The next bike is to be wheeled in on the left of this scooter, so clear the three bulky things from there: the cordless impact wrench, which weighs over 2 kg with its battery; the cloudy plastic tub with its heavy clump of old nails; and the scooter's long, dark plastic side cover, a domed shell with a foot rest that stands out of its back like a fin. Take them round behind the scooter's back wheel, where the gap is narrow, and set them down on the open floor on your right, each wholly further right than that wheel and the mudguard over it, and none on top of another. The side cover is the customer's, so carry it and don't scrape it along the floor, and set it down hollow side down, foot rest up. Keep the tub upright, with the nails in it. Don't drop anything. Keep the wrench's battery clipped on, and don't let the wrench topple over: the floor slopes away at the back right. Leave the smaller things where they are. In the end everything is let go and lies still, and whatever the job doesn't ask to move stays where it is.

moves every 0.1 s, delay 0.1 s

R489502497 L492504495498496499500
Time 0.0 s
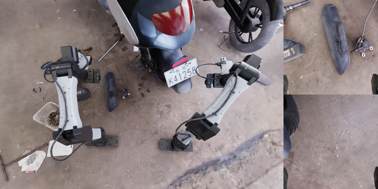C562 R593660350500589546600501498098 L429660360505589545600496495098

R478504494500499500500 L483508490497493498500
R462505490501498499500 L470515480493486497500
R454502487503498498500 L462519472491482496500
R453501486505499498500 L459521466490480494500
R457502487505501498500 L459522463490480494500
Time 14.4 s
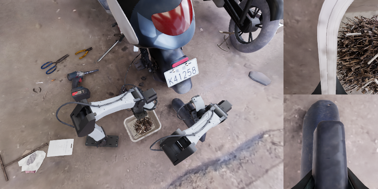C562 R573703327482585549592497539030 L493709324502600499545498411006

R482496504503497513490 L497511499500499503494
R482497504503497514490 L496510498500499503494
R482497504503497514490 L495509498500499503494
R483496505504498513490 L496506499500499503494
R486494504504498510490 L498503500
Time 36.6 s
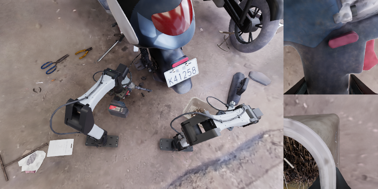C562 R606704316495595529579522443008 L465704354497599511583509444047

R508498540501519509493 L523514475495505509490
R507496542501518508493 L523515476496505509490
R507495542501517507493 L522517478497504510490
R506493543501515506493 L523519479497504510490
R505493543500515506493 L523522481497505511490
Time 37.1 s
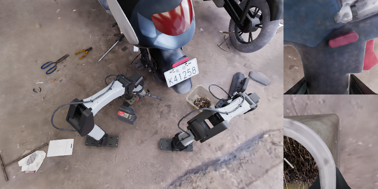C562 R610704333496595532567526431008 L481704344499599512576508436047

R505492543500514505493 L523525483498504511490
R506492542499514504493 L524527485498504511490
R506492542499514502493 L525529488499504510490
R506492541499514501493 L527530490500504509490
R506492542499515501493 L526533494501503509490
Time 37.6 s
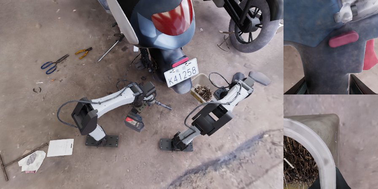C562 R611702351496594533557529423008 L494709335500599511569508428047

R507491543499515500493 L525536497501503508490
R507490544499515499493 L516537503502501508490
R507490543499515499493 L509536506502500507490
R506490543499516499493 L500534507502499507490
R506491542499516499493 L493534506501498508490
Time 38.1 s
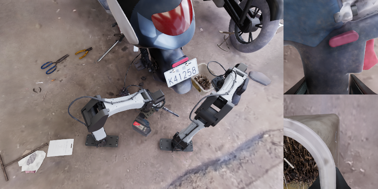C562 R612700370499595532545529416008 L505717332504599512566506425047

R507492543499517498493 L488531504500499510490
R508492543500518498493 L486527503500499511490
R509493543500520497493 L486523503500499511490
R510493543500521496493 L488520504500500510490
R511496543500523496493 L488520504501500510490
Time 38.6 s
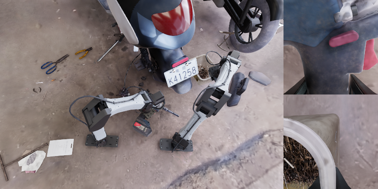C562 R611700387503595530529528408008 L504719332504599512567506426047

R512498543500525495493 L488520504500500510490
R512506539500527495493 L488518503500500509490
R512512535500528494493 L488513502500500508490
R513521523500524494493 L490507501500500506490
R515525514500518493493 L493501500500500504490
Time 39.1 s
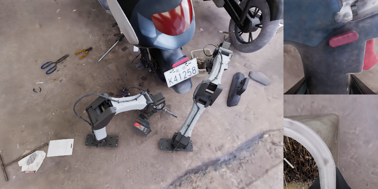C562 R610706404509596527504527404008 L503725333497599512567511426047

R517515507501513493493 L495498500
R520510507503508491493 L496498499
R521508507504506490493 L496499498
R519510504502504490493 L497498498
R517509499500504491493 L498498499
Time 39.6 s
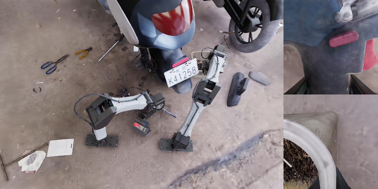C562 R611715407510595528496529404008 L502725333496599512567512426047

R515509495498504492493
R515511492496504493493
R514513491495504494493 L501498501
R513515491494504494493 L502498501
R513518490493503494493 L502498501
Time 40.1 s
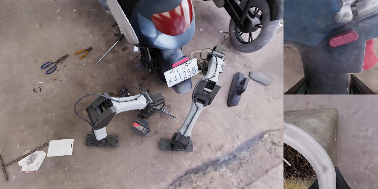C562 R610715407511595529497530405008 L501725333495599512566512426047

R513521489493503495493 L502498501
R512523488492503495493 L502498501
R512522488492503495493 L502499501
R512522488492503495493 L502498501
R512522488492503495493 L502499501
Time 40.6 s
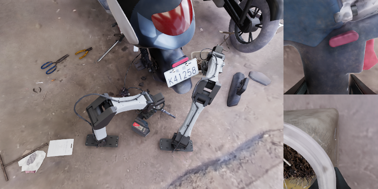C562 R610715407511595529497530405008 L501725333495599512566512426047

R512522488492503496493 L502499501
R512522488492503496493
R512522488492503495493
R511521488492503496493
R511521489492503496493
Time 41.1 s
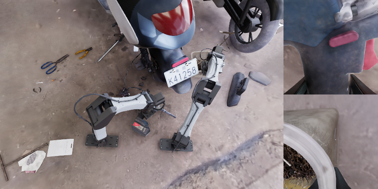C562 R610715407512595530497530405008 L501724333495599512566512426047

R511521489492503496493
R511521489492503496493
R512512492495503495540
R514503495497503494540
R514503494497503494529
R513502493496503494500
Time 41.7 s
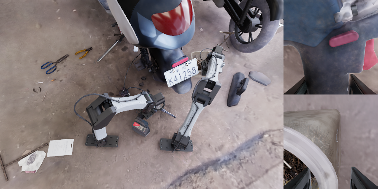C562 R611716408512594531496532405046 L501724333495599512566512426046

R510495489495503494500
R508488485494502495500
R506478481494502495500
R505470480494502495500
R505469481495502495500
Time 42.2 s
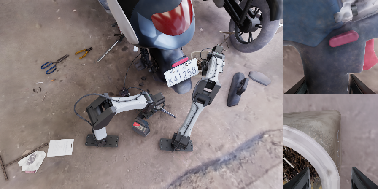C562 R611714408512595530496531405047 L501724333495599512566512426046

R505467481496502494500
R504469480496502494500
R504471481496502494500
R505474483496502494500
R505476484495502494500
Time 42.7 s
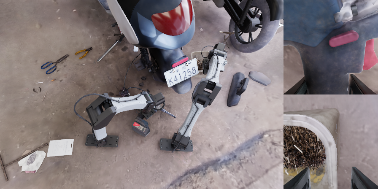C562 R610707406513594531495531405047 L501724333495599512566512426046

R505478484495501494500
R505478484495501494500
R505482483495501495500
R505483484495501495500
R506485485495501495500
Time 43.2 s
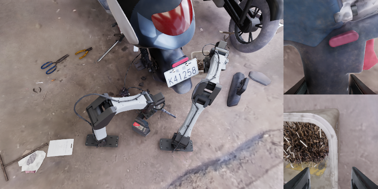C562 R609704405513594530495531405047 L502724333495599512566512426046

R505486486496501495500
R506489487496501495500
R506491487495501495500
R506491487495501495500
R506490489496501495500
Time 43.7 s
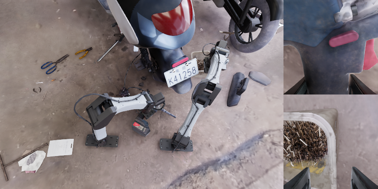C562 R610702403514595529495530405047 L502724333495599512566512426046

R505493492498501496500
R503495495499500497500
R502497497
R500502498
R500507499
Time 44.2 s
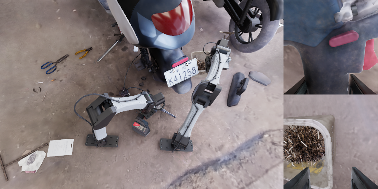C562 R611698401518594528496529404047 L502724333495599512566512426046

R500507501
R500504502
R501503503
R500503502
R500501502
